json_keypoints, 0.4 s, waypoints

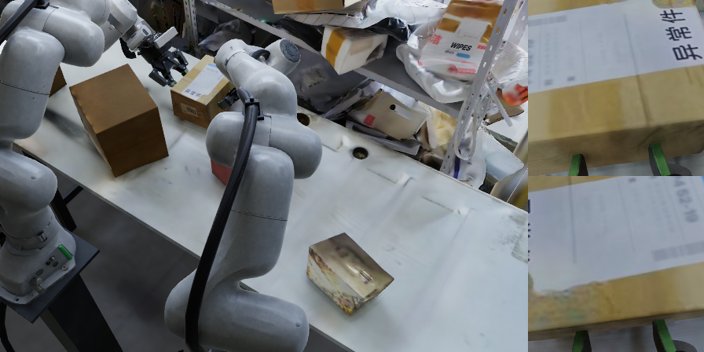R 647 181 79, -4 60 -80, 100 1 -4, 51. L 642 339 70, 0 -80 -60, -100 -2 3, 51. Camera -303 -552 1260, 51 32 -79, 54 -84 0
{"right": {"points": [651.1, 109.1, 174.9, 611.1, 180.3, 80.1, 682.4, 181.1, 77.4]}, "left": {"points": [642.2, 435.1, 142.8, 606.5, 338.6, 71.5, 677.7, 340.3, 69.2]}}

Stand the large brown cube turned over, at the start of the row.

{"right": {"points": [651.6, 115.4, 167.2, 611.4, 188.4, 73.9, 682.1, 189.1, 70.9]}, "left": {"points": [645.4, 427.6, 137.1, 608.5, 330.3, 67.5, 679.8, 331.6, 64.5]}}
